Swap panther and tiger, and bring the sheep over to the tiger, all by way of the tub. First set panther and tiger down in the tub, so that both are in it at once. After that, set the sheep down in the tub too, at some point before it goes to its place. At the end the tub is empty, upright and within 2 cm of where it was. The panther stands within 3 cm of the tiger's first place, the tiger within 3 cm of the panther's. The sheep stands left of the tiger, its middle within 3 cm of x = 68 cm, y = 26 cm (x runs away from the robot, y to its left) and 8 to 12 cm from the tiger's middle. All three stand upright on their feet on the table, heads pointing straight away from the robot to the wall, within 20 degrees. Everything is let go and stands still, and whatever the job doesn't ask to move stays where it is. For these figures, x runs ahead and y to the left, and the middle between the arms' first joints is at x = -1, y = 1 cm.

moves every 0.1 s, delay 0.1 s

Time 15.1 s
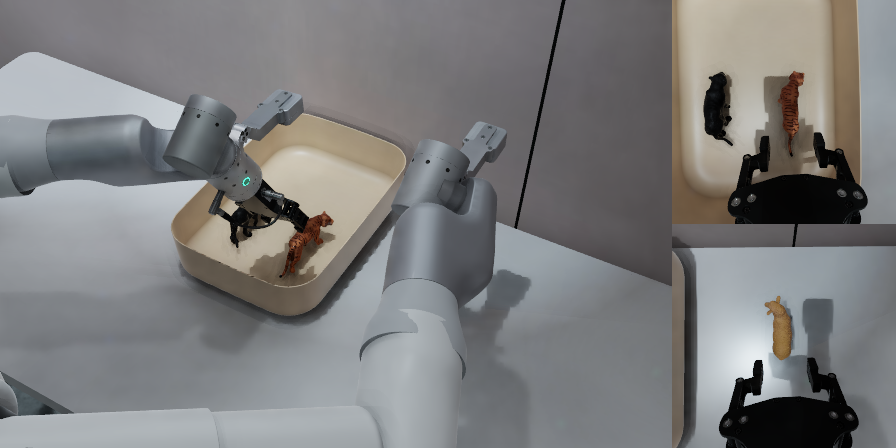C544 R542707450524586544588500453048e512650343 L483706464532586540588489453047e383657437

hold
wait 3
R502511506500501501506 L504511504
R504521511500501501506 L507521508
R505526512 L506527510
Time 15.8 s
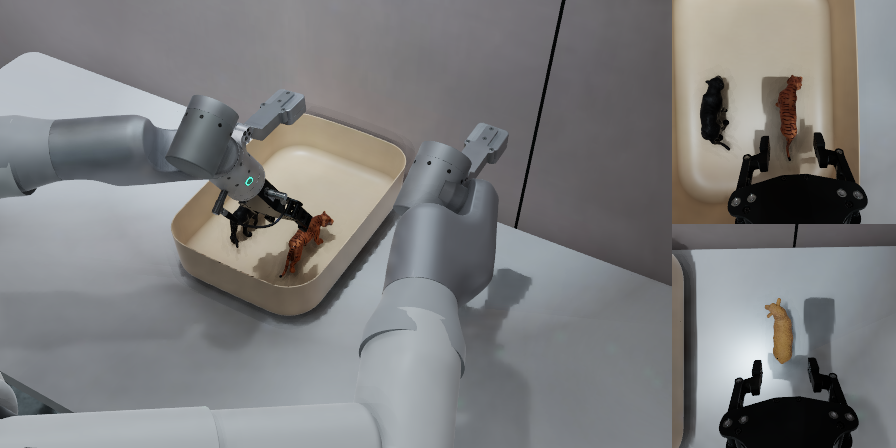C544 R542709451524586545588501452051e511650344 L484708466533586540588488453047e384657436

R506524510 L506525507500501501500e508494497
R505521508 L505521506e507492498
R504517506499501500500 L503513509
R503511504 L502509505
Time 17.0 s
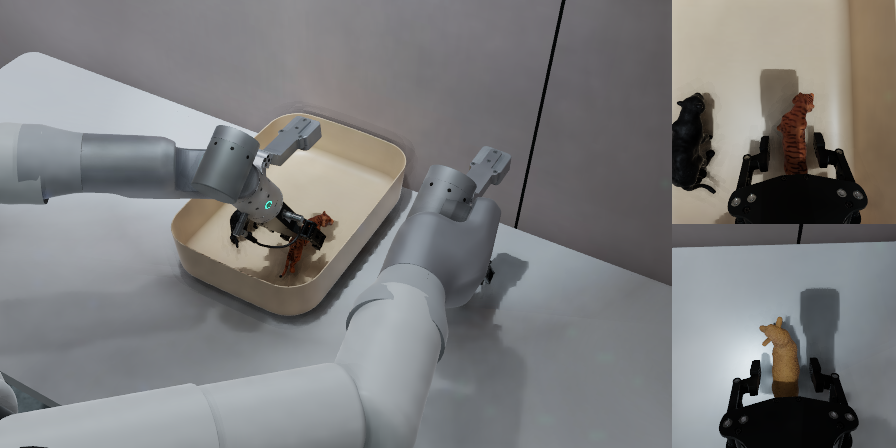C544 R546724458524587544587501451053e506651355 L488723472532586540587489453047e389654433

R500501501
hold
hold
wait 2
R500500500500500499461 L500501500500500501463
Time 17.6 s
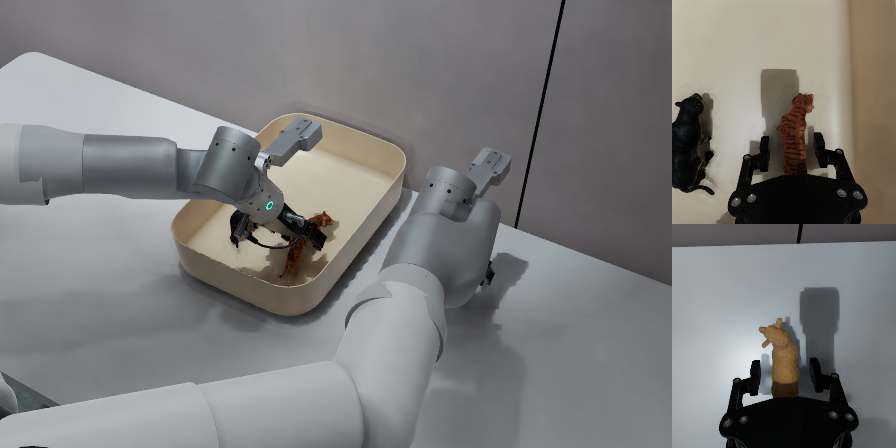C544 R546724458524587544587501451053e506651356 L489723472532586540587489453047e390654433

R500500500500500499461 L500501500500500500463
R499500500500500500473 L500499500500500500474
R500500500500500500487 L500500500500500500486
R500500499500500500487 L499500501500500500486
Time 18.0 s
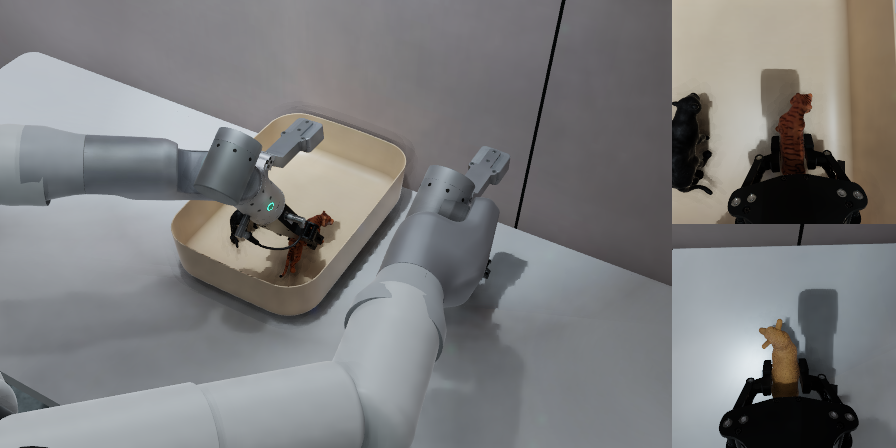C544 R546724459524587544587500451029e506651356 L489723471532586540587489452025e390654433

R500500500500500500487 L499500501500500500486
hold
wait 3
R500485500 L500485500
R500471500 L500469500
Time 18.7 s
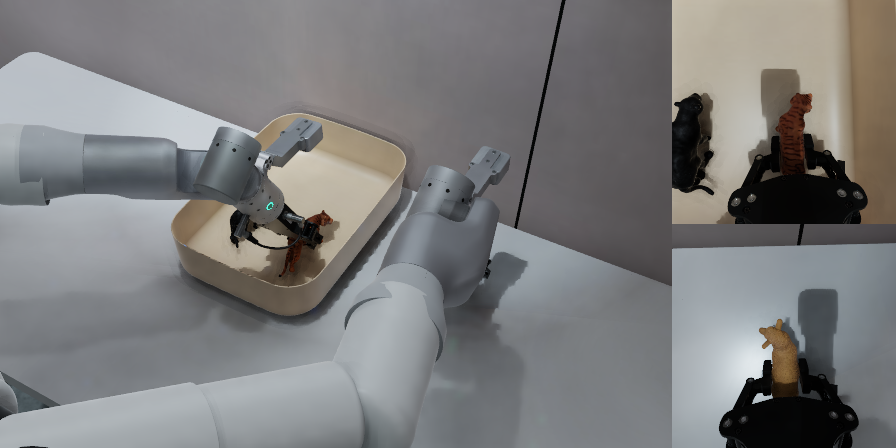C544 R546723458524587543587500451029e506651355 L488723471532586540587490453025e390654433

R498453503 L500452503
R495446504 L498444504
R482451509 L489450513
R472461511 L481458521
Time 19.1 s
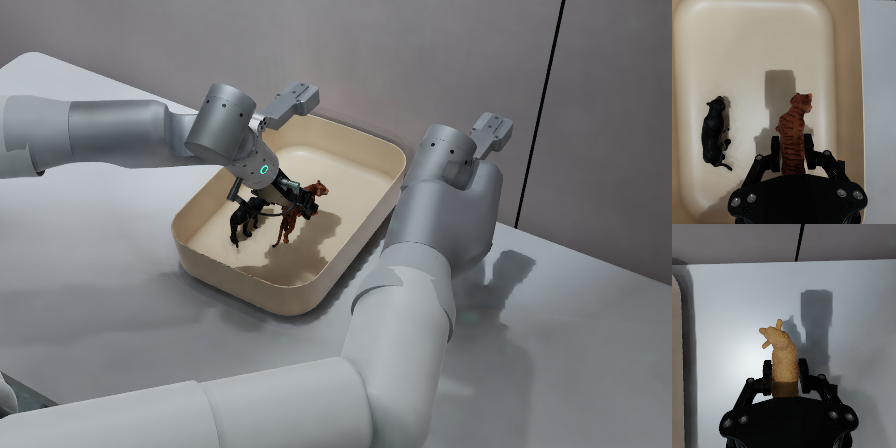C544 R544707458525587543587499451029e508647354 L487706472532586539587490452025e387649437

R464478512 L473477527
R464489513 L473488527501498499490
R463496512e498497506 L472495526
R477498507e500494504 L483498515
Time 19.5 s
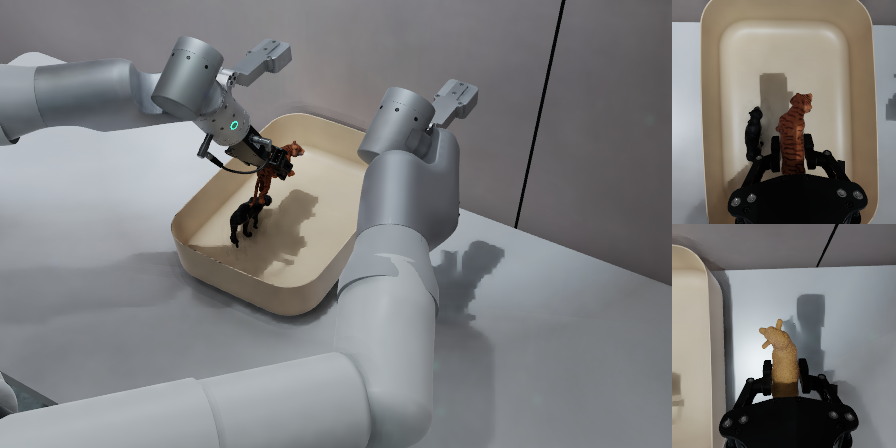C544 R531699462524587543587500451029e508646355 L477697482532586541588490453025e378645444

R480498506 L482500515
R474498508 L479500518
R462499512 L471501526499498500490
R475500507 L481501516
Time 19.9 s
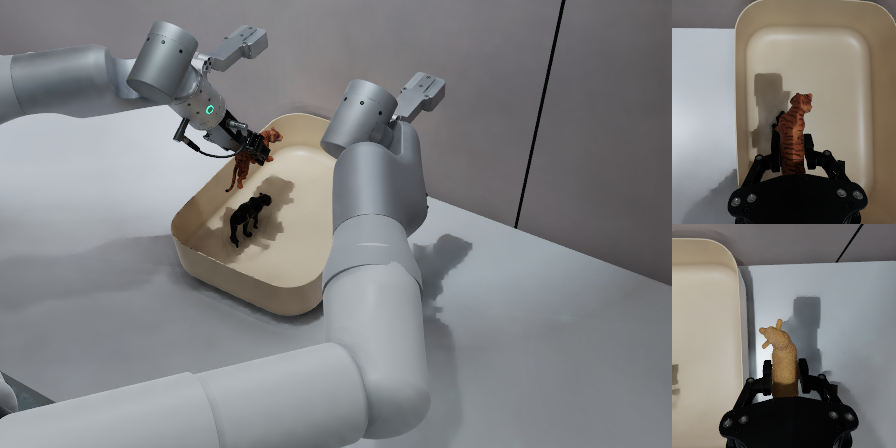C544 R521699465525587543587500451029e507646358 L469696489532586541588490453025e370645447

R477500506 L482501515
R473500508500501500490 L478501518
R461500511 L470501526
R475500507 L481501516
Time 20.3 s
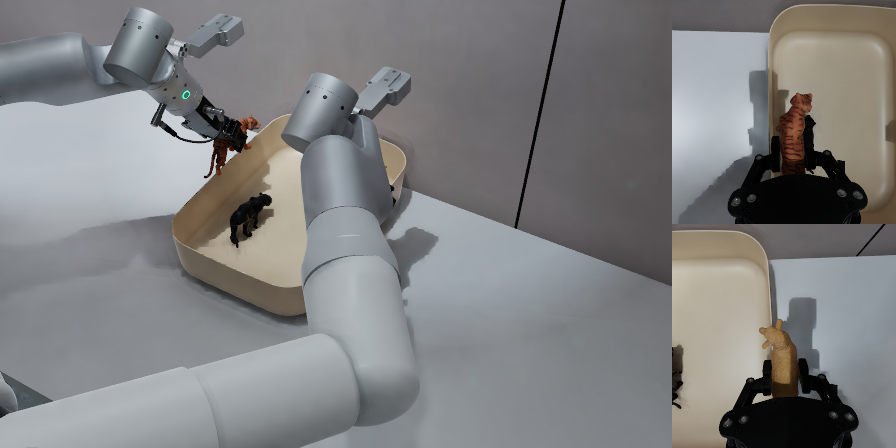C544 R512699468525587543587500450029e505647361 L461696495531586540588489454025e364645449

R477502506e496495508 L482503515500499500490
R472504508e493495512 L479506518
R464503510 L472507525500498500490
R468511509 L476517521
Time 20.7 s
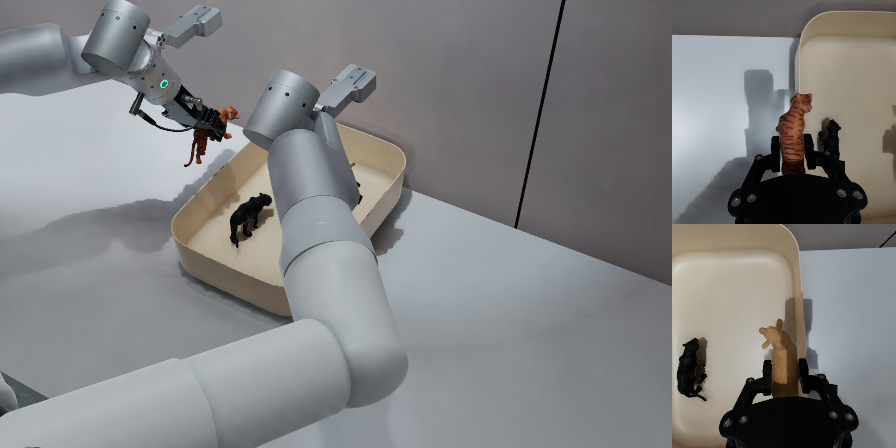C544 R499700471525587543587500450029e501647365 L452697504531586541588489455025e357645451

R473520508 L480527516
R478523505 L483529511
R487526502 L489532506
R494527501e496504503 L496532502
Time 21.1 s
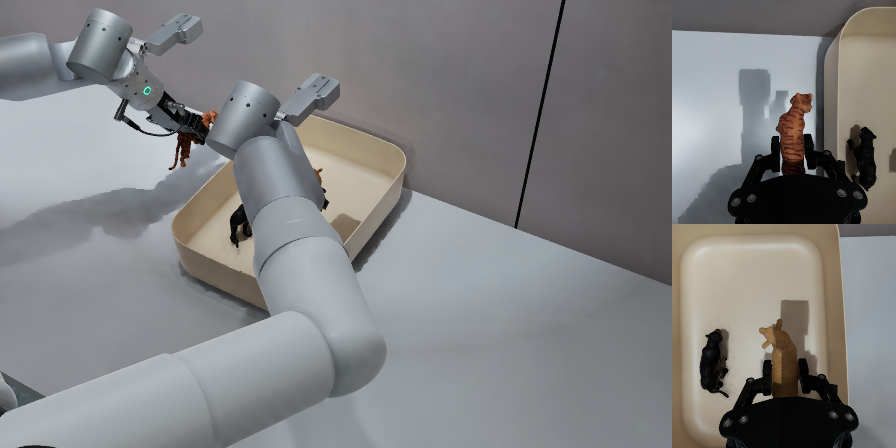C544 R489706474524586544587500451029e497650370 L445706510531585541589489456025e352648451

R497527499e497502502 L498532499
R498521500 L499525498
R499513501 L500517498
R499512499 L501514498
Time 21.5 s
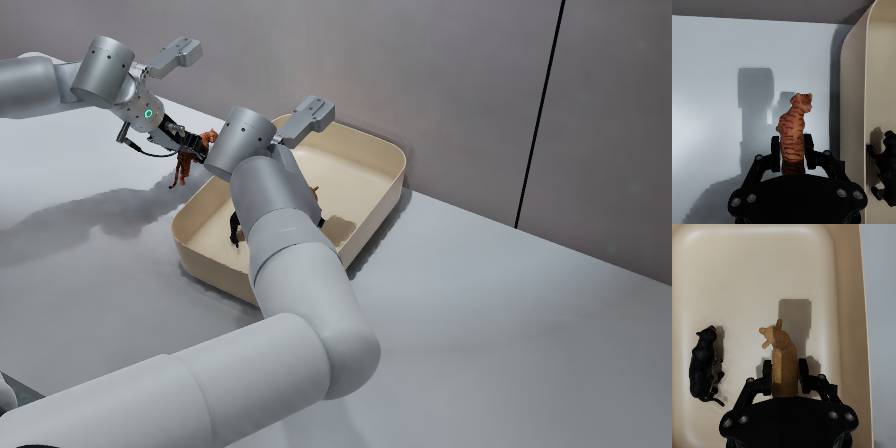C544 R488715475524586544587500451029e496651370 L444715511531586541589489456025e352651450

R499511500 L502513498
R499511500 L501512498
R499509500 L501511498
R500508500 L501510498
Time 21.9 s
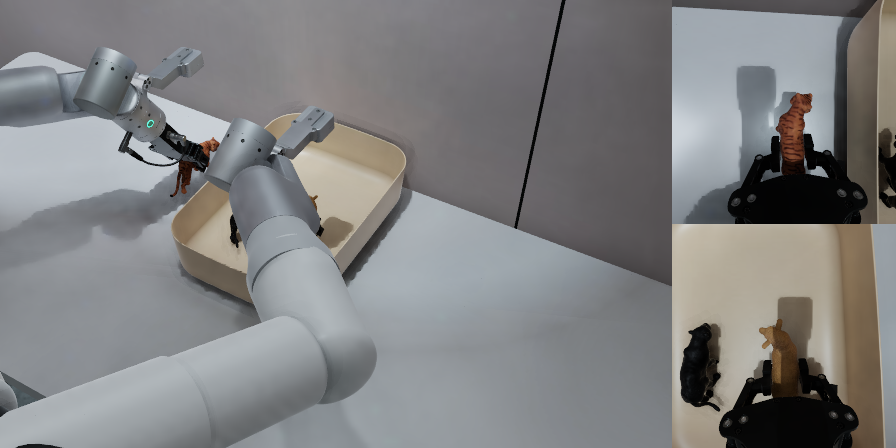C544 R488719475524587544587500451029e495653370 L444720511531586541589489456025e353653449

R500508500 L501510498
R499508499 L501509498
R499507500 L501508498
R499504500 L501505498
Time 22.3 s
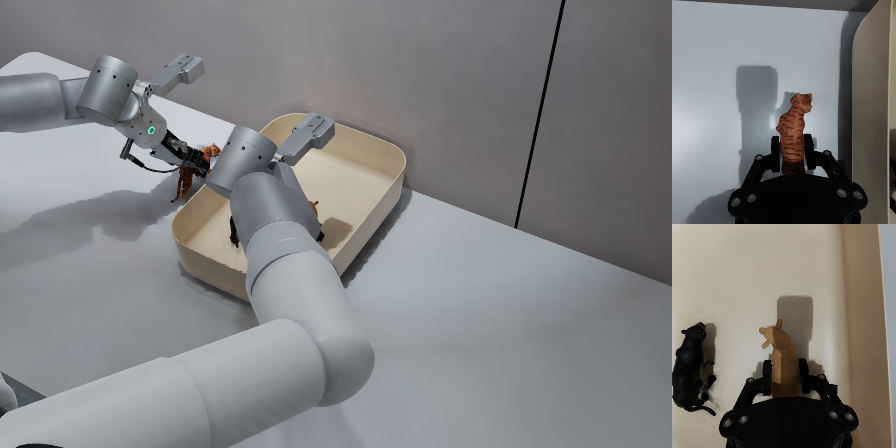C544 R488722475524587544587500451029e495654370 L444723511531586541589489456025e353654449

L501503499
L501502499
L501501498
L502501498
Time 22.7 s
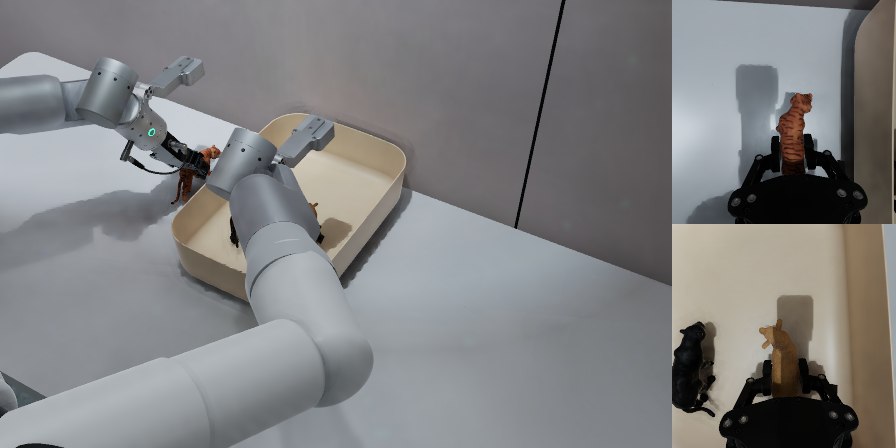C544 R488723475524587544587500451029e494654370 L443724511531586541589489456025e353654449

L501501498e502505498
L501501499
L501501499
hold
hold
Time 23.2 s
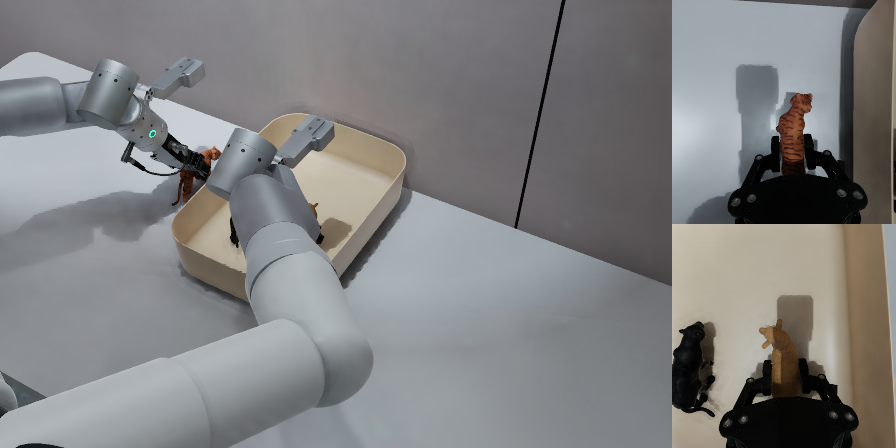C544 R488723475525587544587500451029e494654370 L444724511531586541589489456025e353655448

hold
hold
hold
hold
R500500500500501500526 L499501500500499500524
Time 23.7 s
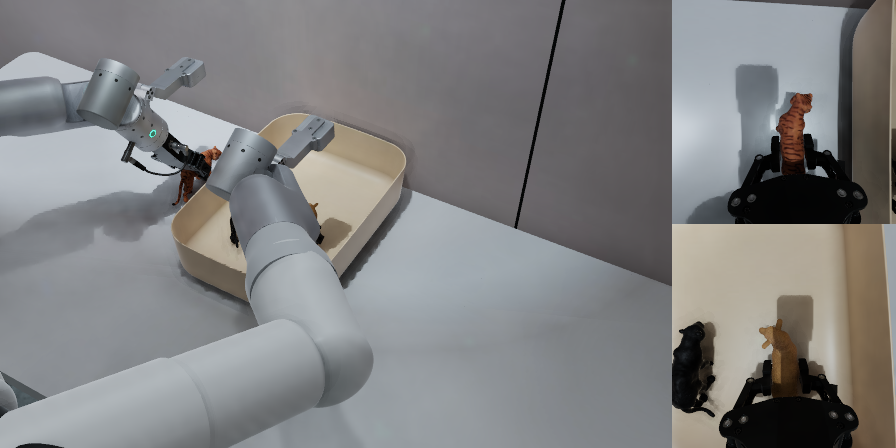C544 R488723475525587544587500451029e494654370 L444724511531586541589489456025e354655448

R500500500500501500526 L500500500500499500524
R500500500500500500520 L500500500500500500519
L500500500500500500505
hold
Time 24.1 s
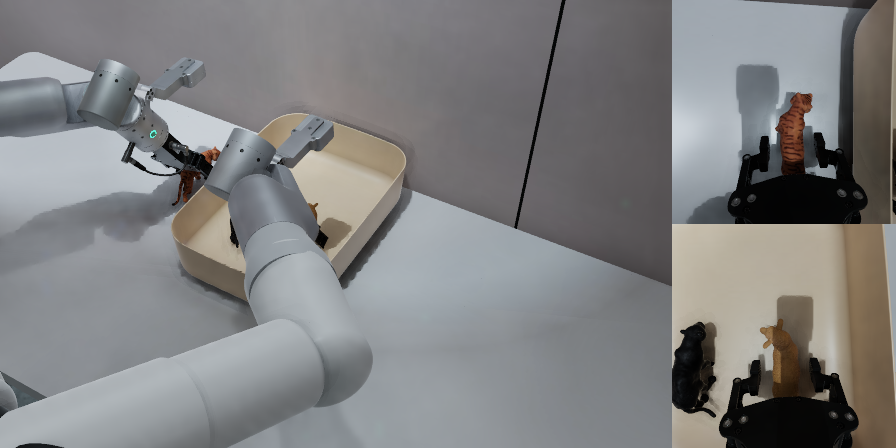C544 R488723475525587544587500451053e494654370 L444724511531586541589489456047e353655448

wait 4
R498485498 L498487498
R496469495 L495473497
R484463500502499501500 L489460491501502499500
R473467504503499503500 L483456485501503499500
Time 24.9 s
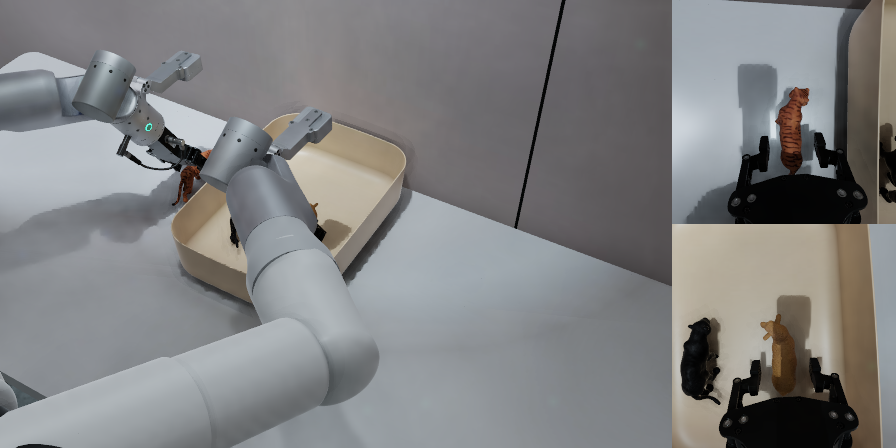C544 R486717473525587543587500450053e495653370 L442718509530586541589489456048e351654449

R465478507503500504500 L481465482501503500500
R466486508503500504500 L484475484501503500500
R470492507502499503500 L487483486
R477493505502500502500e495494507 L489486489
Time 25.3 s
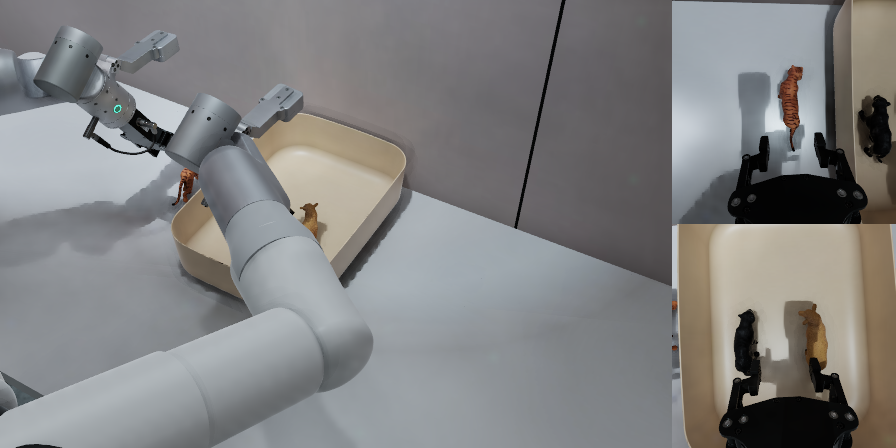C544 R475709475521586546586506450053e494651372 L436706501532586540587490453048e340651450

R484495503e498493505 L494490494500501500500
R489495503501499501500 L495492495
R489496503 L495492496
R488496503 L495492496500501499500
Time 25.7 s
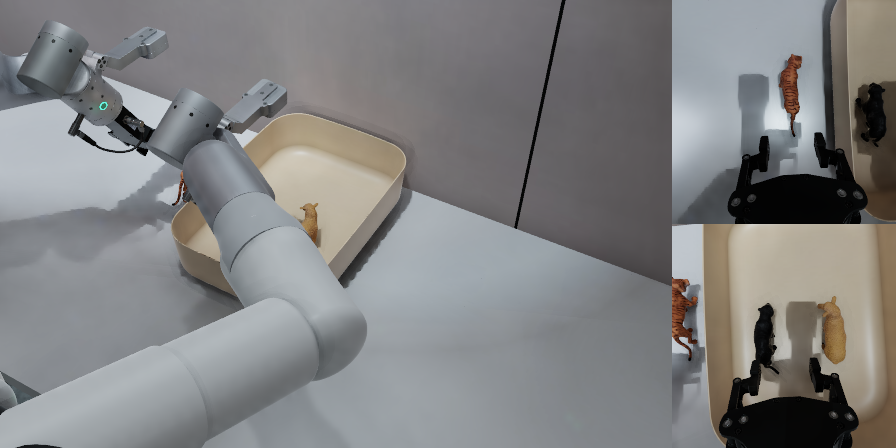C544 R469708476519586547586508450053e493650374 L433703498532586539587490452048e336650450

R490496503 L496493497
R492496502 L496494497
R492496502501500501500 L497495496
R492496502 L497494497
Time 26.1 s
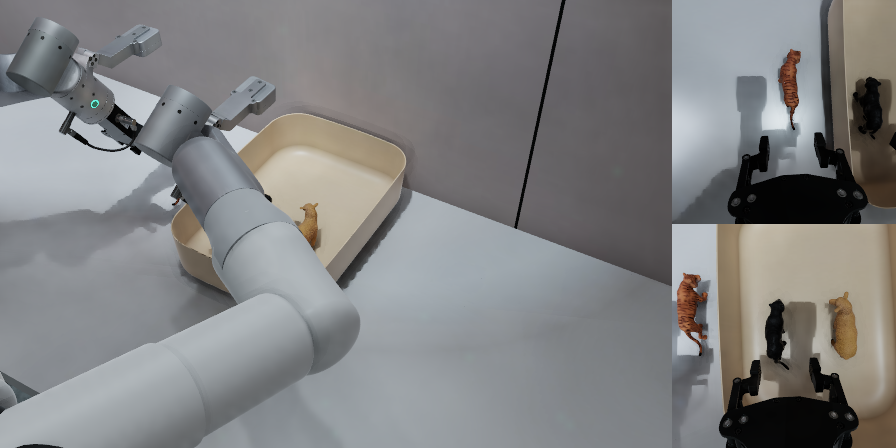C544 R465707477518586547586509450053e491650376 L431701496533586538586489451048e334649450

R492496502 L497495498501501500500
R494498502e500494502 L498496500
R497498501e501494501 L499498501e498494501
R500498501 L500498501e499494501
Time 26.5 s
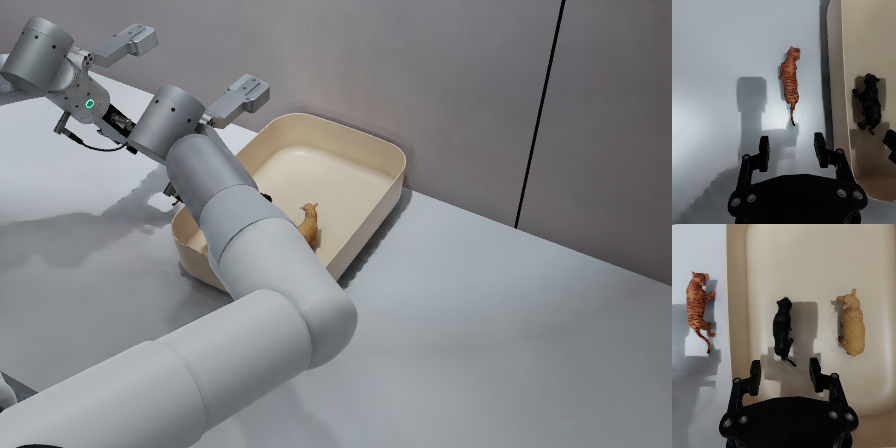C544 R463706477517586548586510451053e491649376 L431700495533586539586490450048e332648450

L500498501
hold
hold
hold
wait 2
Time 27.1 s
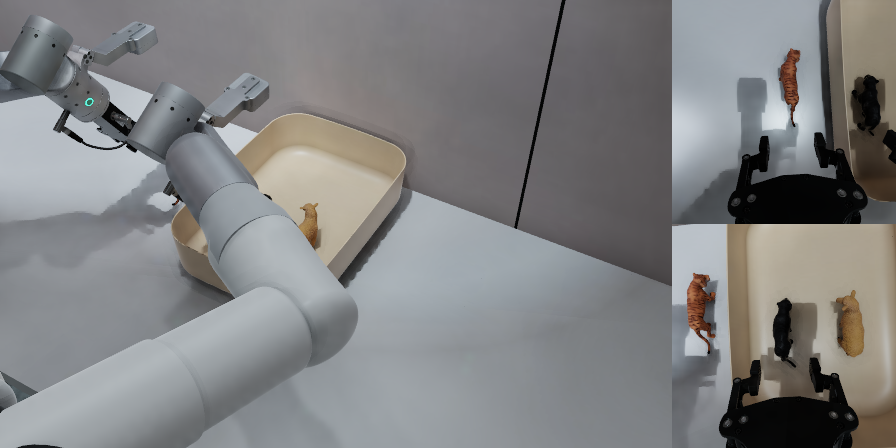C544 R463706477517586548586510451053e491648376 L431700496533586539586490450048e332647450

hold
hold
R501510507500501501500
R503520513
R506527513500502500500
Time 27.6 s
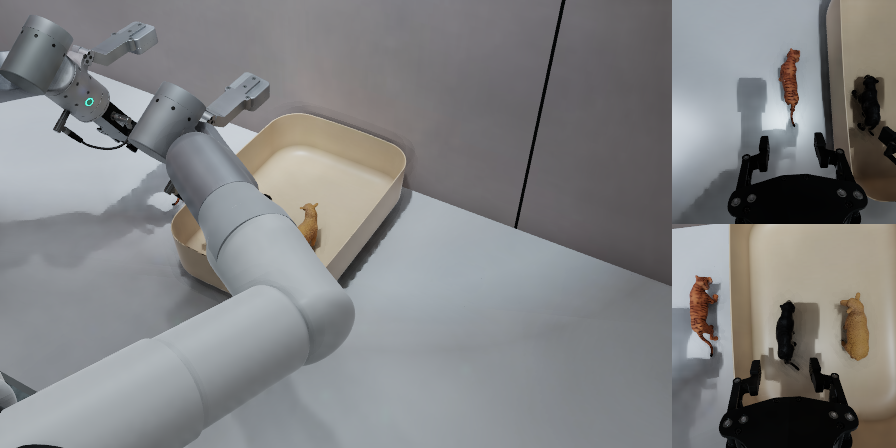C544 R463708479517586548586511450053e489649377 L431700496533586539586490450048e332647450

R506526511
R504521509
R504517507
R503512504
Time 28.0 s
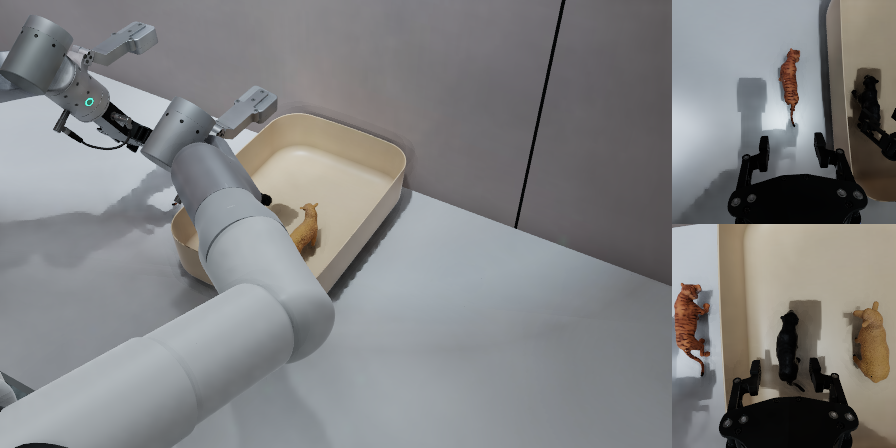C544 R464716484517586549585512449053e485651380 L431700496533586539586490450048e332647450

R503510502
R502509503
R502510502
R502509502
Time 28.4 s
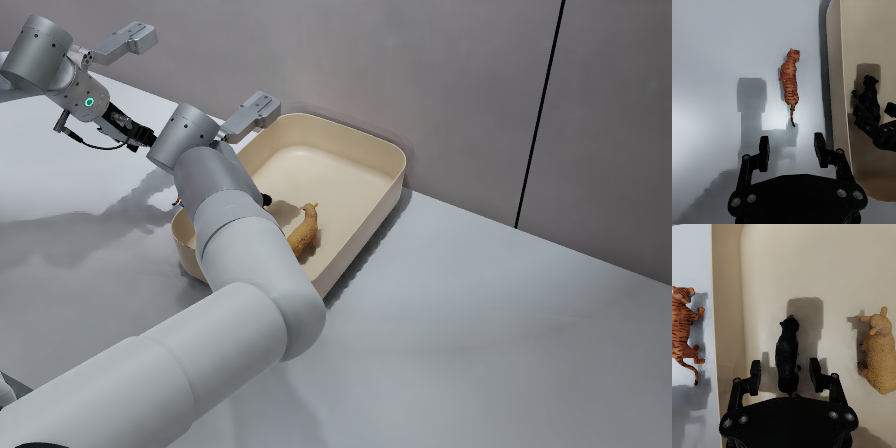C544 R465719486517586548585511449053e483652381 L431700496533586539586490450048e332647450

R502509502
R502509502
R501507501
R501504500
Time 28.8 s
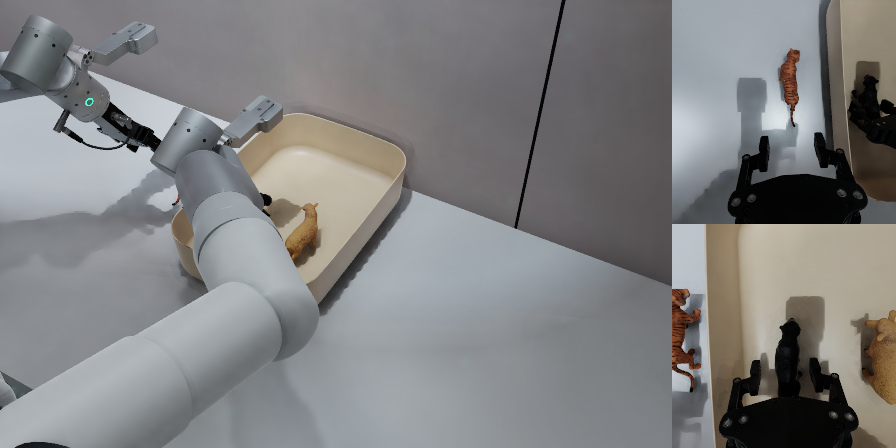C544 R466722487517586548585511449053e482653382 L431700496533586539586490450048e332647450

R500502500
R500502499
R500502499
R501502499
hold
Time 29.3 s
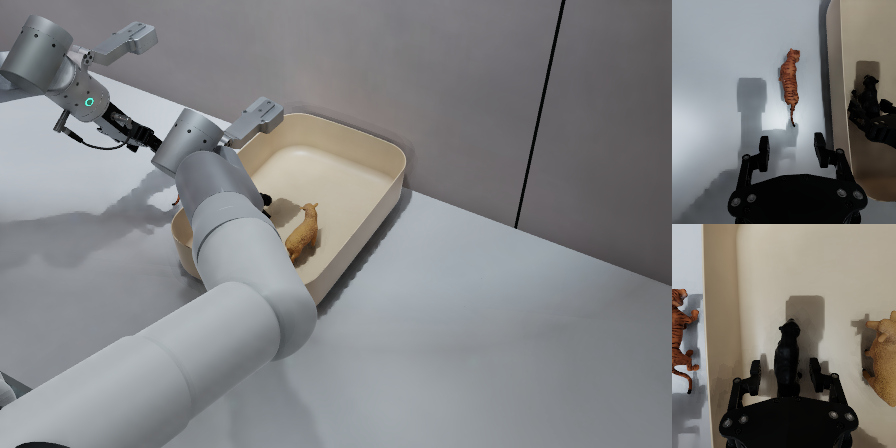C544 R466723487518586548585511449053e481653382 L431700496533586539586490450048e332647450

hold
hold
R500500500500501500460
R500500500500501500460
R500500500500500500470
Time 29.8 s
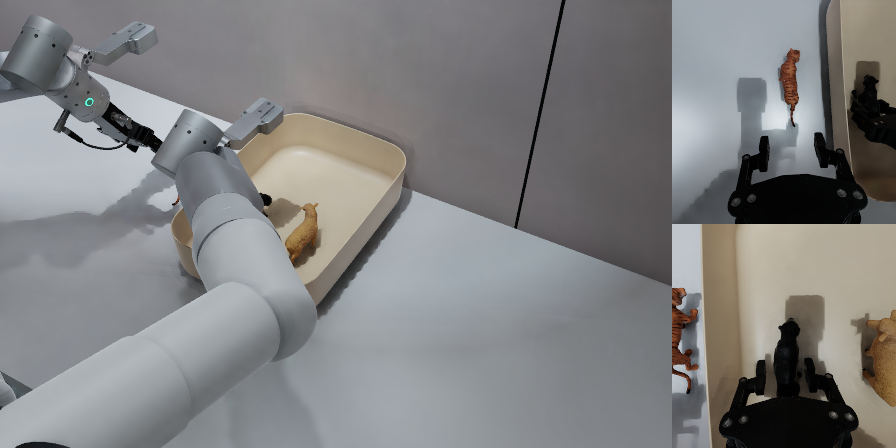C544 R466723487518586548585511449042e481653382 L431700496533586539586490450048e332647450

R500500500500500500486
R500500500500500500486
R500500500500500500486
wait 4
R500485500 L500500500500500500505
R500470500 L500500500500500500505
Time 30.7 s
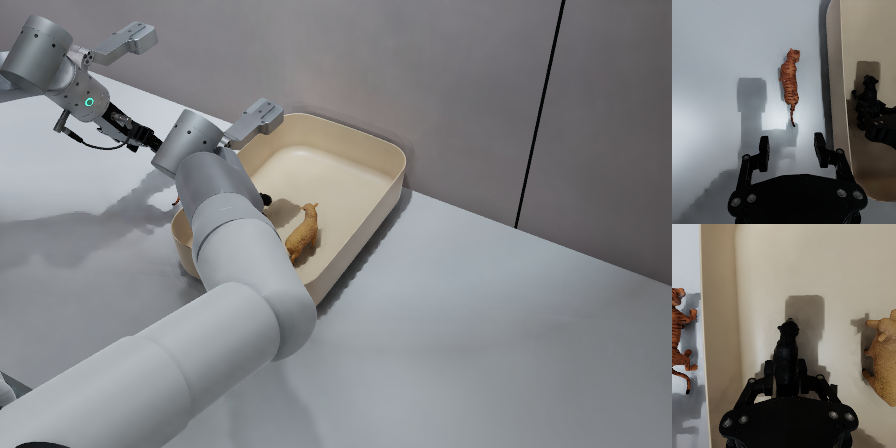C544 R466723487518586547585511449026e482653382 L431700496533586539586490450049e332647450

R501460502
R503459502
R503461501
R511464498 L506501496
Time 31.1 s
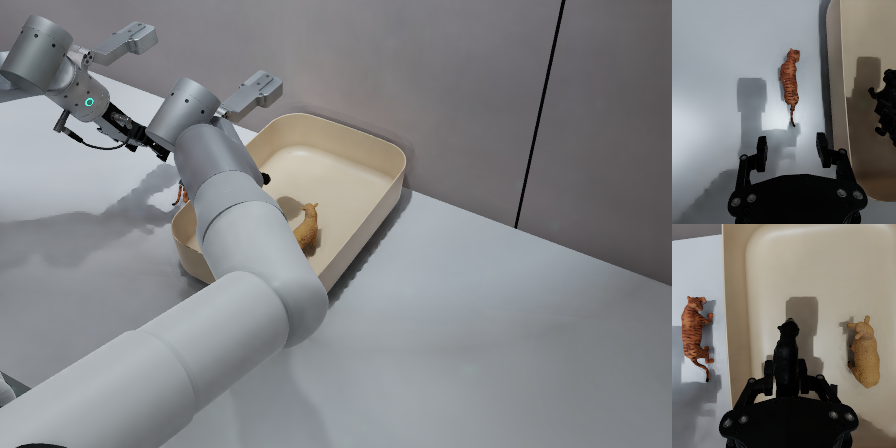C544 R466709486518586547585510449026e485648381 L431700496533586539586490450053e333647450

R519468494 L512501492
R520475494 L514502491
R523484492 L517502490
R528490488500499500490e518503483 L520503488501500502500e519496503
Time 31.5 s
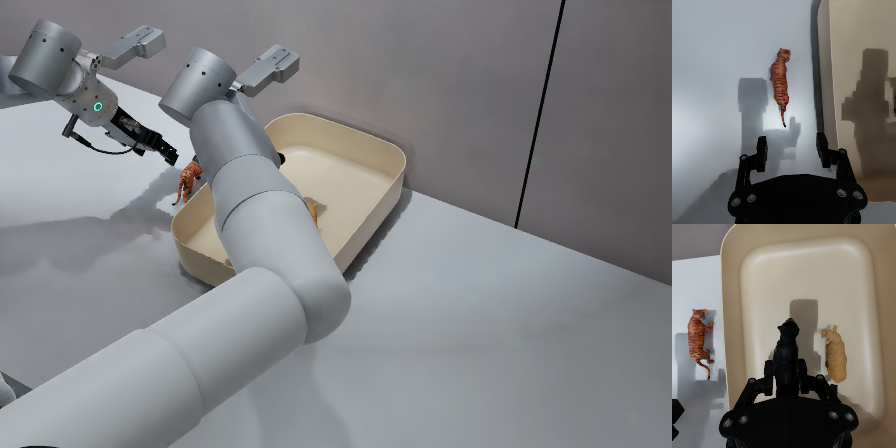C544 R473699484518586547585511449026e490644378 L435700493533586539586489450053e336648450

R533492487e519504481 L522502486e521496503
R530496486501499501490 L523501487
R531498486 L523502487
R534500485 L523503485501500502500
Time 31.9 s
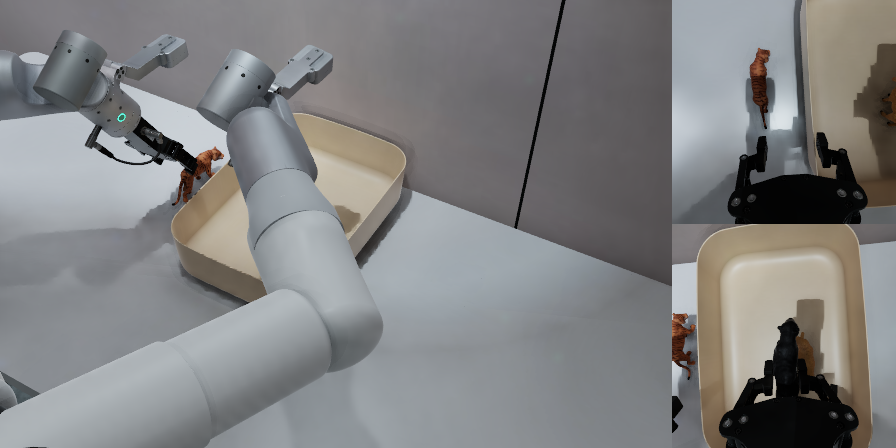C544 R485697479517586548586511450026e497644371 L443701489532586540586491450053e343647451

R532499486 L523503485
R533499485500499500490 L525502485
R533499486 L523502486501501501500e524494499
R534499486 L523502486e525493499
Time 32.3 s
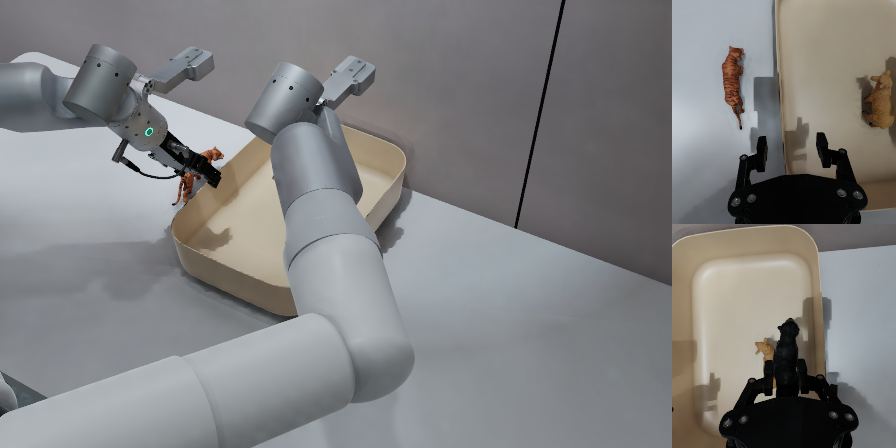C544 R499697473516586548586511451026e504644363 L451702483530586541587493451053e353648451

R534499485 L524501486501501502500
R534499485500499500490e509504482 L524502486
R533502486e508506483 L524502485501500502500
R532507486 L524502485
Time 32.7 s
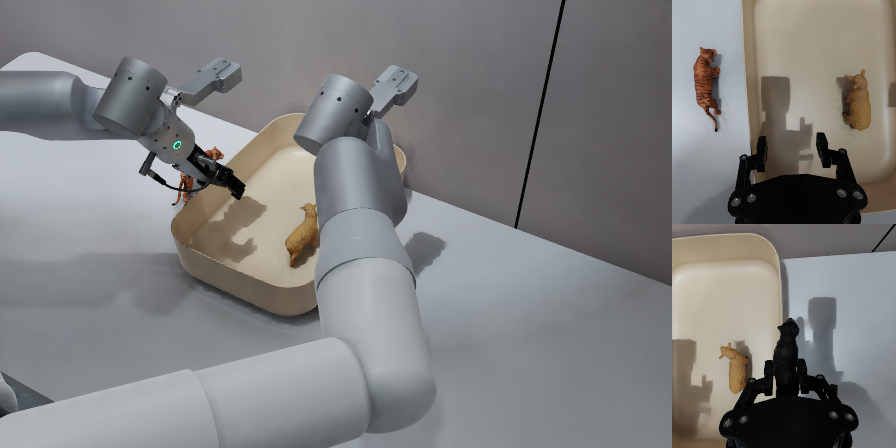C544 R512697467516586548587511452026e508644356 L460703478528587541587495450053e362646449

R531508486 L524502485
R525517489 L524502485501501501500
R520526491 L525503485
R515528491500500500490 L523502486501501502500
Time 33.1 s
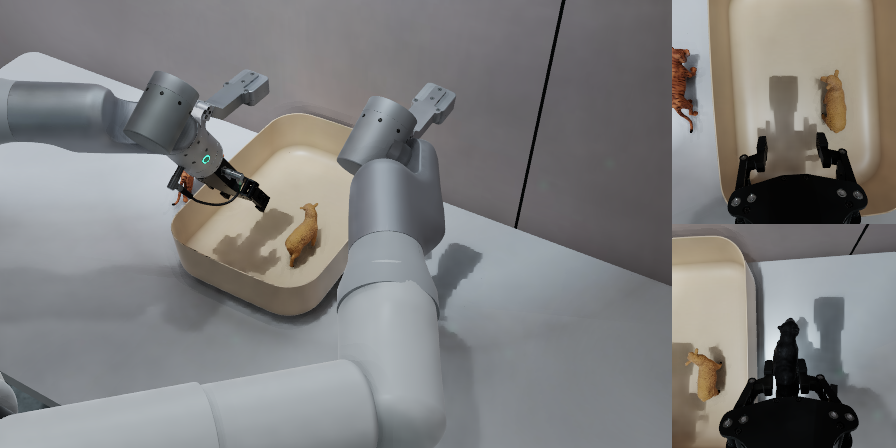C544 R522701463516586549587511453026e510646351 L469704473527587542587497450053e372646446

R509529494 L519502488e523494490
R503529497 L517501489
R501528498 L515500491
R500522499 L513501492
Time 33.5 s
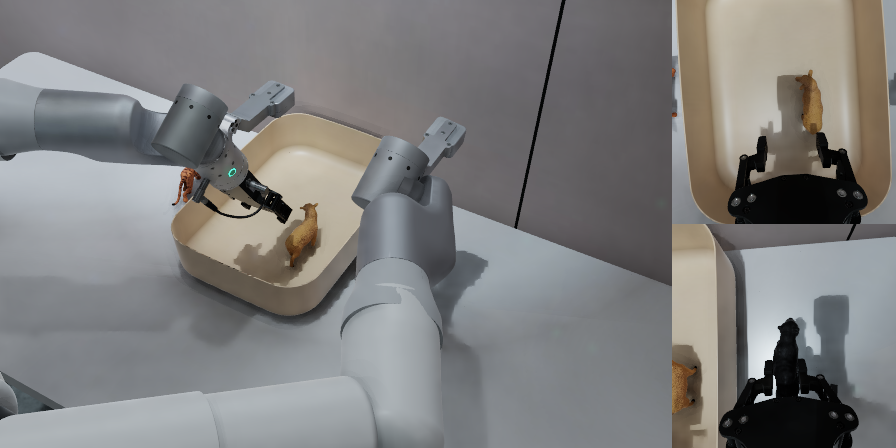C544 R526713461516586549587511452026e510649350 L477705468526587543586499450053e380645443

R500514500 L509501494
R500512500 L507500495501500501500
R500511500 L506500496
R500511499 L506500496
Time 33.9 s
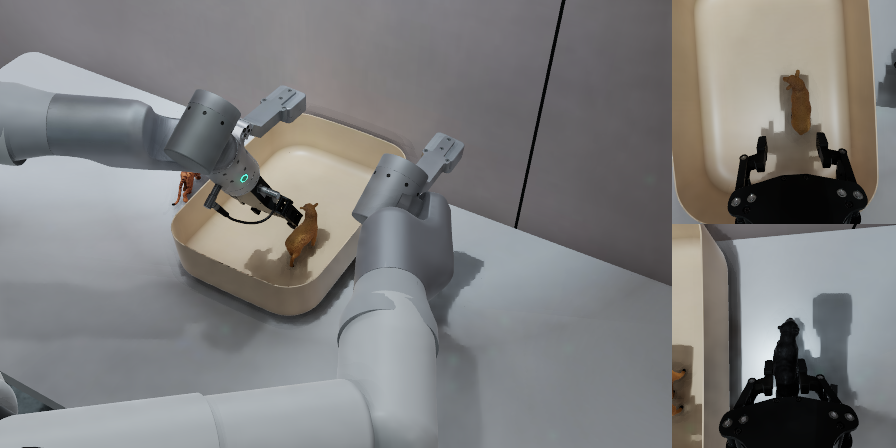C544 R526719461516586549587511452026e509651350 L480705466526587543586499450053e384645441

R499509500 L505500497
R499508500 L505500497
R499508500 L505500497
R500508500 L505500497
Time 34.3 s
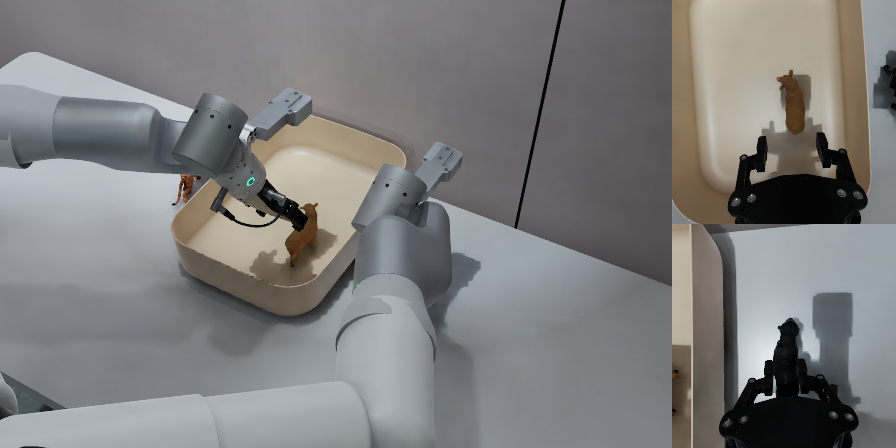C544 R526722461516586549587511452026e508652350 L482705465525587543587500450053e386645439

R500506500 L504500498
R500503500 L503500499
hold
hold
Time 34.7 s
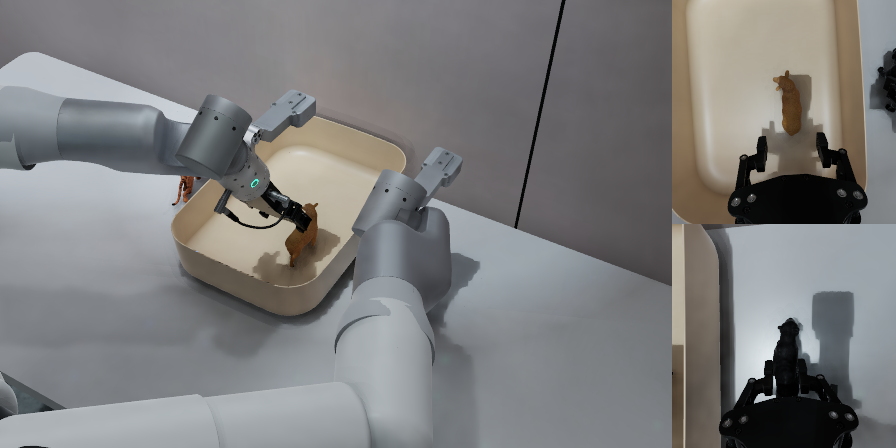C544 R526724461516586549587511452026e508653351 L483705465525587543587500450053e387645439

hold
R499500500500499500525 L502505501
R500500500500499500525 L504511503
R500500500500500500520 L505518506
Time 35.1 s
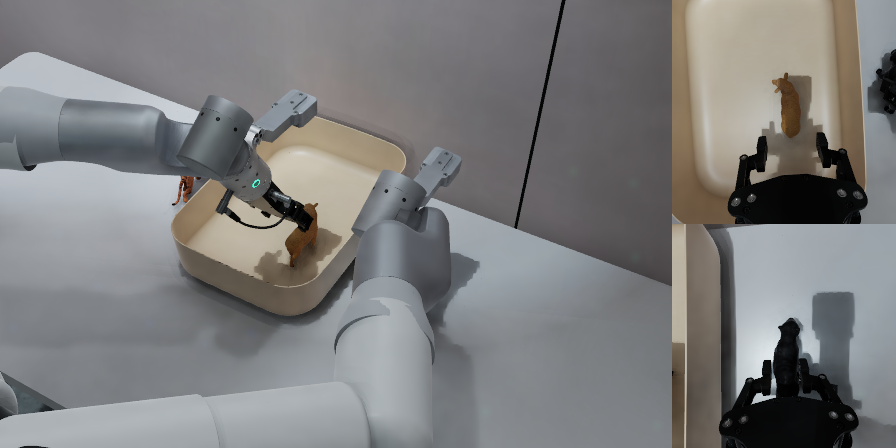C544 R526724461515586549587511453038e508653351 L483706465526586544587500450053e387645438

R501500500500500500505 L505522506
R500485497 L505524507
R500470494 L505524508
R502471497 L503517505
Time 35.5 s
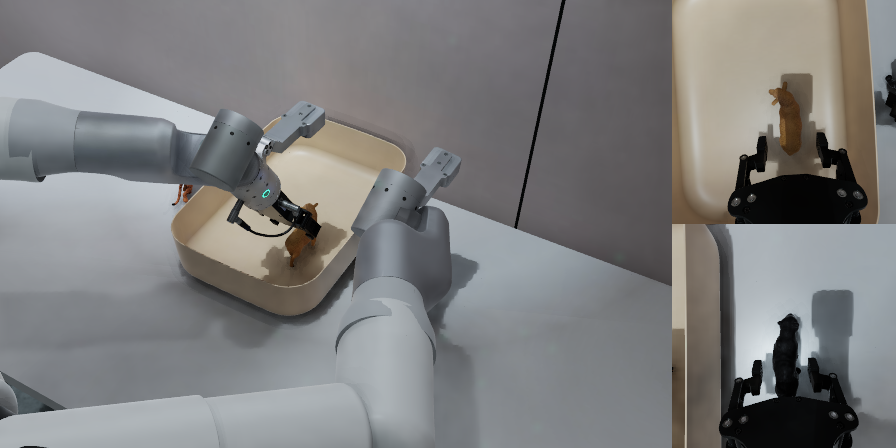C544 R526722459515586548587511453049e509652350 L486713469526586544586499450053e390647436

R499472494 L501513503
R496472488 L502511502
R497470489 L501512503
R496476492 L501510502
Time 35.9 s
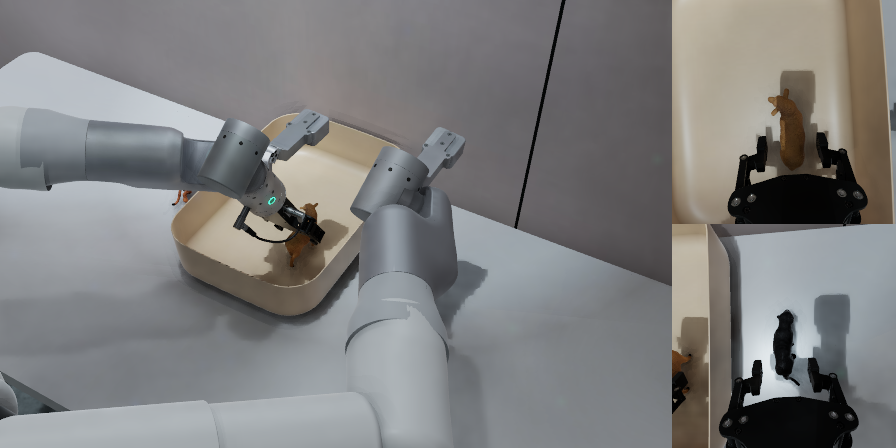C544 R525712456515586548587511453049e511649345 L487718471526586544587500450053e392648433

R497484495 L500507501
R498487496 L500506500
R499487495 L501506500
R499487495 L501506500500501500500
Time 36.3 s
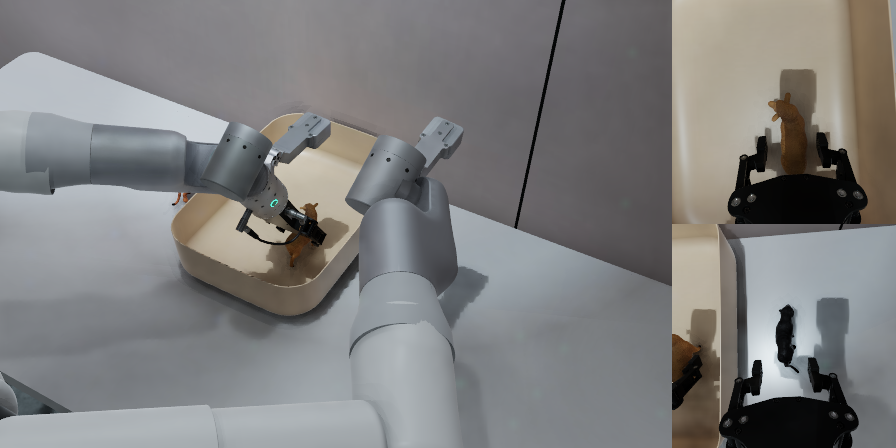C544 R524706453515586549587511453049e513647342 L487720472526586544587500450053e393649432

R499490496 L500505499
R499491497 L499505500
R499491497 L499505500
R499491497 L499505501
